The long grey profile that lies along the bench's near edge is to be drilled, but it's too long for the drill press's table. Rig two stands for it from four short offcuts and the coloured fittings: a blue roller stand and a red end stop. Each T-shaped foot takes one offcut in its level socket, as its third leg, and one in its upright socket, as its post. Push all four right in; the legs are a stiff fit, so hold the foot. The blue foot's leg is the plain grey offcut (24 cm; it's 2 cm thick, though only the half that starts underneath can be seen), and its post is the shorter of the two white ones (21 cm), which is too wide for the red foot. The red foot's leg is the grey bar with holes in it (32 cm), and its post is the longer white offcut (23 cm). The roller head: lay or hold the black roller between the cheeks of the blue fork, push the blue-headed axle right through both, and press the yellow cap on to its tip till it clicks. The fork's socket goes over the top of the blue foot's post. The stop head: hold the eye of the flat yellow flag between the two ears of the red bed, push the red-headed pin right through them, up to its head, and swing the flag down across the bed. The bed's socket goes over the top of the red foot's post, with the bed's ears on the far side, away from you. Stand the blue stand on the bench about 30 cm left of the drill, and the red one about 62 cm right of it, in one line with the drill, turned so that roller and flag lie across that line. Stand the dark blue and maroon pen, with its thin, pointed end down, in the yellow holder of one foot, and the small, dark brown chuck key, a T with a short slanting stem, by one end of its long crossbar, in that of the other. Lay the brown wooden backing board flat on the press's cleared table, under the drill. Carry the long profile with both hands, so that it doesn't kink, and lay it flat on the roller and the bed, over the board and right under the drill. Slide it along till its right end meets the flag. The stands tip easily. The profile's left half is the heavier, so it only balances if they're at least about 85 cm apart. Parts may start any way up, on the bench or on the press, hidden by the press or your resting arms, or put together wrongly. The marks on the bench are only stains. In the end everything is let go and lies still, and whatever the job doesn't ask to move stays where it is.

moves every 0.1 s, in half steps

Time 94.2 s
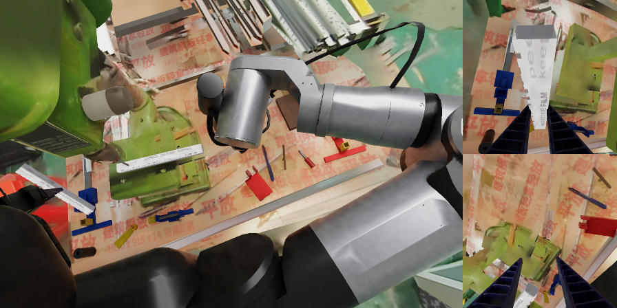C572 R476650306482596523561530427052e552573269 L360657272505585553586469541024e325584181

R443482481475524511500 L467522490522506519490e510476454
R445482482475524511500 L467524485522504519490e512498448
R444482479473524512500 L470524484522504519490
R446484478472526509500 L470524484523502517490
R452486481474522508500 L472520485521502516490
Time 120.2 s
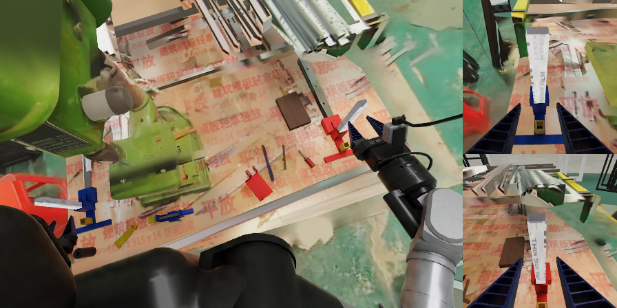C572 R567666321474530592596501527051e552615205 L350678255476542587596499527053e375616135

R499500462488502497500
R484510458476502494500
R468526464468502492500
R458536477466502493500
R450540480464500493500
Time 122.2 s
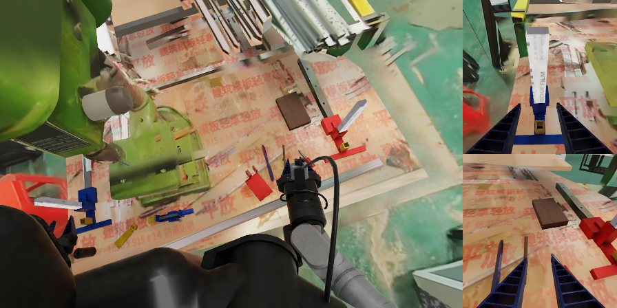C572 R525695303495542591599492509036e551613200 L350678255476542587596499527053e375616135

R486514496511502500500
R488512497508502501500
R487510499510500507500
R486512498510498507500
R488510497507498503500
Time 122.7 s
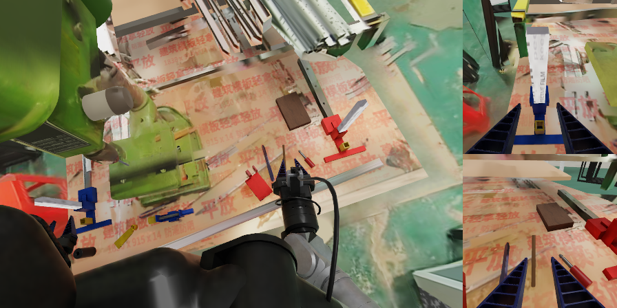C572 R522698302494533594600495508036e547619200 L350678255476542587596499527053e375616135

R486510496507498503500
R487510499509500504500
R490510498507500503500
R495504498
hold
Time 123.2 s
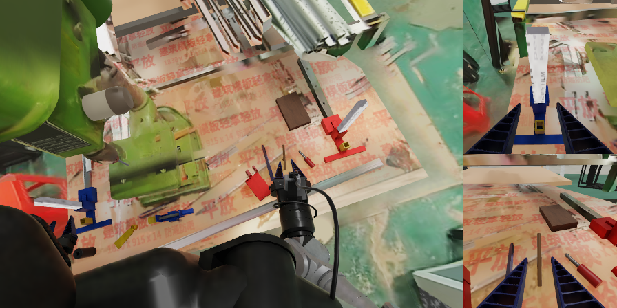C572 R520699302493528596600497508036e546622202 L350678255476542587596499527053e374615135

hold
hold
R495504520 L524498500498514504500
R493508541 L546496501494528508500
R495506546 L555498499493534510500
R497506540 L557496499494536508500
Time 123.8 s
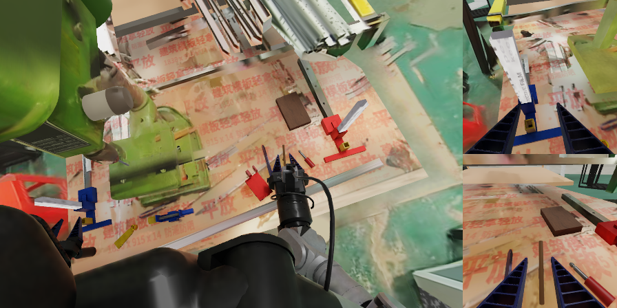C572 R519700308493528596600497508036e545625205 L357677255488544589599504511053e369611135

R500510535 L557498499494534508500
R500510535 L557496499493534510500
R500506520499500502463 L558494502495536511500
R499500506499500502463 L558494502498536510500
R499472497496502505478 L558494502499534508500
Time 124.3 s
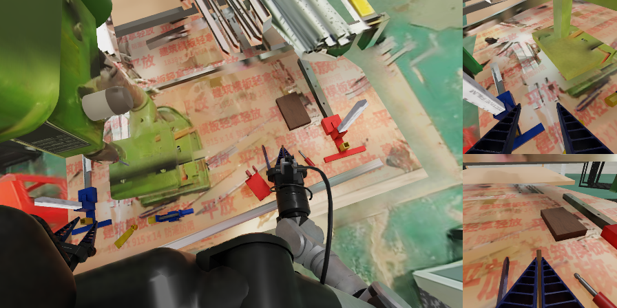C572 R518701314493529596600498508007e544627208 L373677255514549586596514476053e353603141

R495442496495502506493 L556494501499534508500
R496450500499500506493 L534494502499522506500
R486472492493504516493 L536494503502522505483
R478482481483506528493 L552492501503530508483
R471476481483508534493e517470486 L559490500505534509490
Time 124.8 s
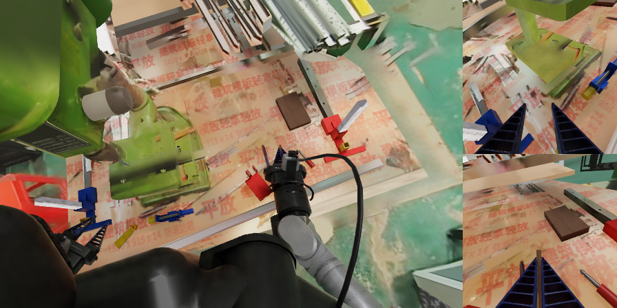C572 R515693311491537593599515503007e547621202 L385675255532550580586520453038e343599148

R473476481483508534493 L561488501507534510500
R470478480483506534493 L558488502509534509500
R470480478481506533493 L560488503510534507500
R470480478481506533493 L556490501512534508500
R470480478483506532493 L556488501515534507500
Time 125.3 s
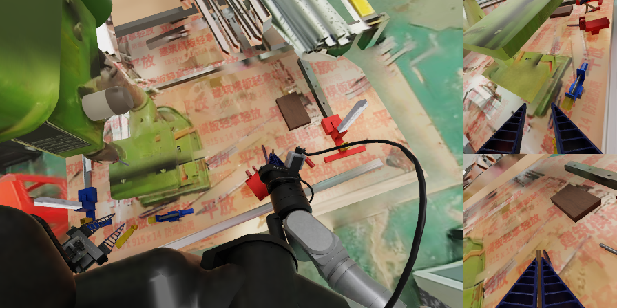C572 R508689305484549586589544491007e554611204 L401672255553545572566531432038e336600158

R470480478482506531493 L556488501515532507500
R470480480481506533493 L556488501515532507500
R471478481483506534493e515470505 L560488503515532505500
R472480479481506533493 L561488505515532505500
R473480481482508531493 L565488507517532506500
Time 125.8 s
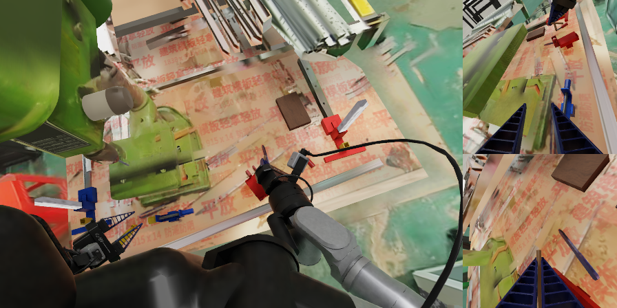C572 R500684299474557578571566475007e559603206 L417668255570539560543544421038e332604169

R471478481484506530493 L568488509517530506500
R482486487489502519493 L543492506512518503500
R487488490491504516493 L542492508512516503500
R480486487488506523493e503486497 L559492511514520502500
R480488487488504521493 L556490512514518502500
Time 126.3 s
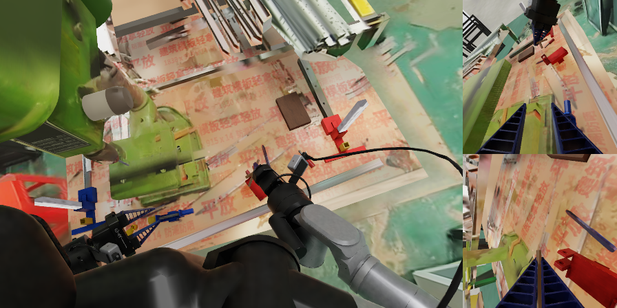C572 R495681296466560573556575465007e560599207 L430666257579534551528554421038e330609182

R483488488489504519493 L553492513512516503500
R481486485488504523493 L562492517514516504500
R482486487488504521493 L564490518514516502500
R483486488488504521493 L562494517513512501500
R480484487488504523493 L563494522513510501500
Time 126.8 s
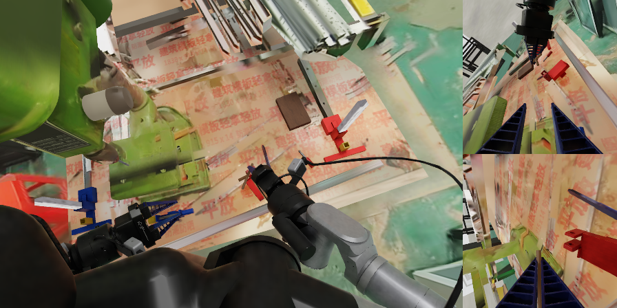C572 R490678292456560567537580453007e562595207 L448663262585529544517564425038e333616202

R482486486488504521493 L562494519513510501500
R481486485488504521493 L561494521513510501500
R482488487488504523493 L563494522513510501500
R483488488488504521493 L558494522513508501500e536526547
R493494492493504510493 L533500515508504501500e524518524
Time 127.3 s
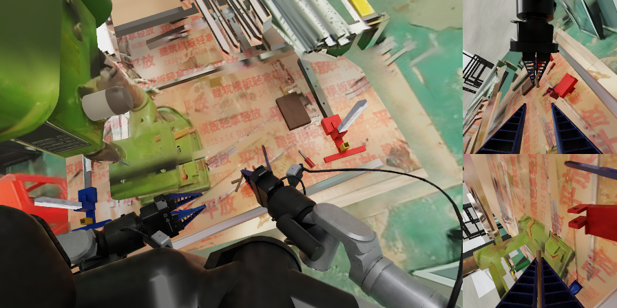C572 R486675288447558563520580443007e562593207 L463661266588525540511572431038e342622217

R492494494494502508493 L525498513506504501500
R490492493494502513493 L528498515506504501500
R492492494495502511493 L530498511506504501500
R495496496494502508493 L522502510
R495496496497502507493 L516500507504502502500
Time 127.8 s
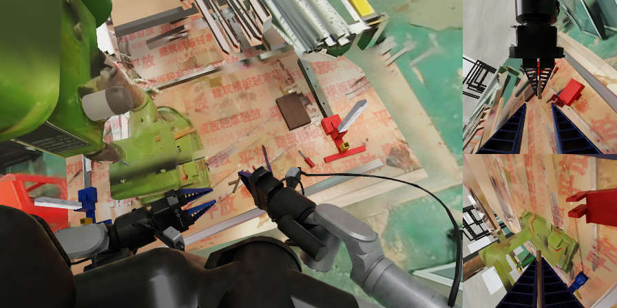C572 R484673287444556561512578439007e562592207 L470660269589523538509575434038e346624222

R496496498 L513500506
R497498497498502504493 L510502507504502502500
R495496496496500505493 L508500506
R495496496496500505493 L509500504
R496498498 L509500504502502501500
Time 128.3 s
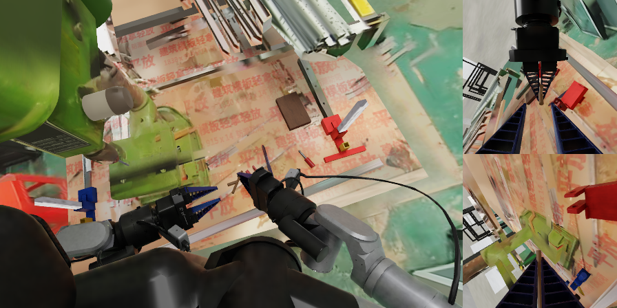C572 R483673286443556560510577437007e562592207 L473660270590523538508576436038e348625225

R496496498498502504493 L509502504e508508501
R496496498 L506502505e505508498
R496498498
hold
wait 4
L517508506503498499500
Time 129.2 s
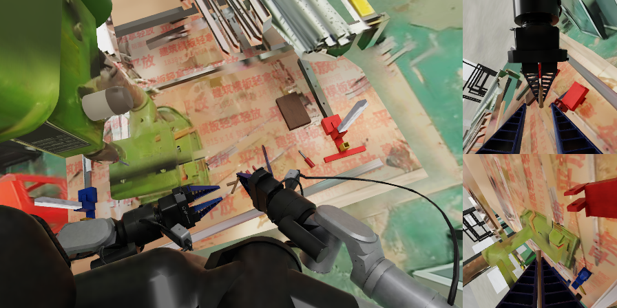C572 R483673286442555560508577437007e562592207 L475660270590523538507577436038e350626225

L535514509503496497500
L534514511
L527512514
L526508516
L527506514
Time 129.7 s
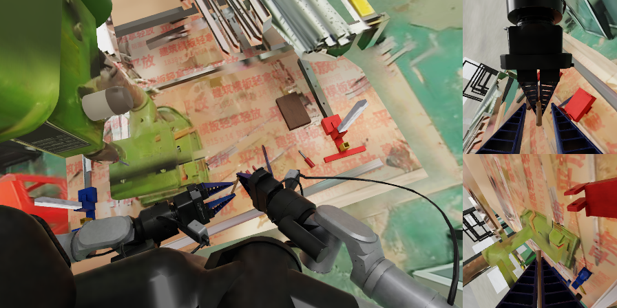C572 R483673286442555560508577437007e562592207 L482663273590521539510577437038e357631226

L514506508502498501462
L504504502502498501462
L500502500500500500477
L500500500500500500494
L500500500500500500494
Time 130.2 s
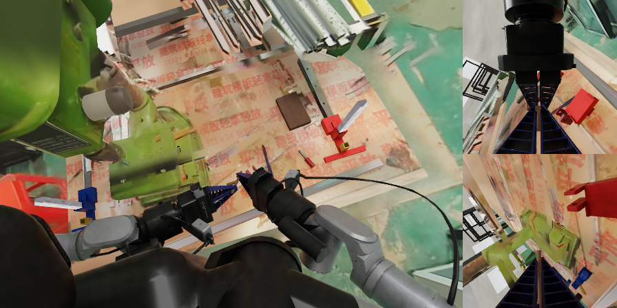C572 R483673286442555560508577437007e562592207 L484663274589521540510578438007e359632227

L500500500500500500494
R500498500499500502530
R500498500499500502530
R502502501501500498522
R504502502
R504502502
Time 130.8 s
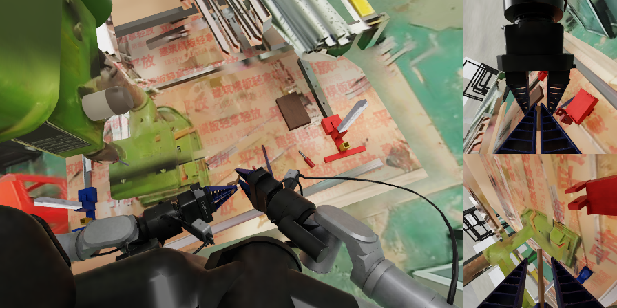C572 R482672286442555560507577436036e562592206 L484663274589521540510578438007e359632227

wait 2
R513492491
R522484481
R521482479
R512490488
R510492492
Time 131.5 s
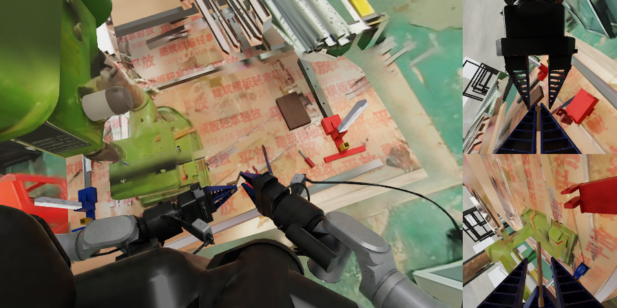C572 R486669282442555560507577436036e561586203 L484663274589521540510578438007e359632227

R510490492
R510492492
R508492493
R508494493
R507494494
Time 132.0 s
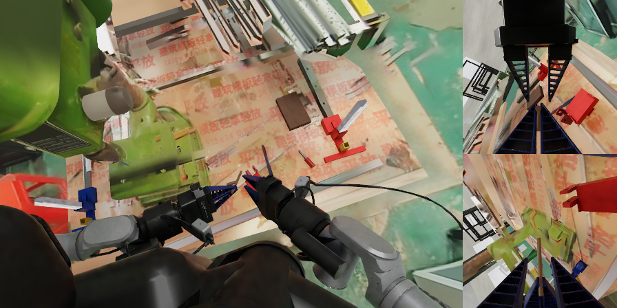C572 R488667280442555560507577436036e560583200 L484663274589521540510578438007e359632227

R507494494
R507494494
R504496495
R503498499
hold
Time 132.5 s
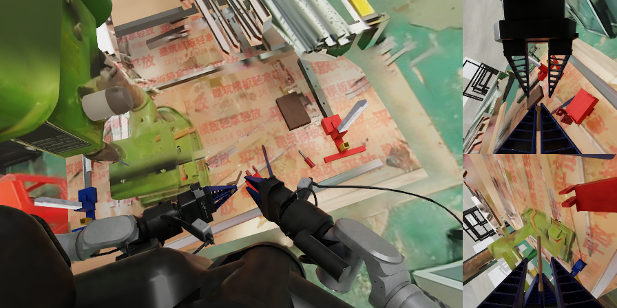C572 R489667279442555560508577437036e560581199 L484663274589521540510578438007e358632227

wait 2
R505506502494508504500 L474492490497500503494
R508512506489516506500 L445484482494500504494
R510518507489520506500 L436478478494500504494
R503510503494512504500 L464484484
R505510504492512503500 L463490485497498501494
